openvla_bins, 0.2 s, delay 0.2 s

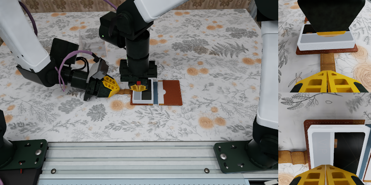R -1 -15 565, 1 62 78, 100 1 -2, 0. L -74 -11 584, 94 25 24, -5 79 -61, 0. Camera 457, -2 -63 -77

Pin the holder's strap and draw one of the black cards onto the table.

128 128 128 128 128 128 0 128 128 128 128 127 129 0
